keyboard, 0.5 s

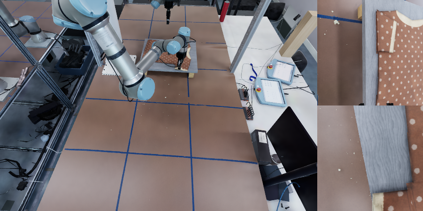R 160 880 975, 0 100 0, 27 0 96, 12. L 80 775 1449, -4 86 -50, -8 -50 -86, 36. Camera 1002, 0 82 57, 100 0 0

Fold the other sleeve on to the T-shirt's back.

R> x12
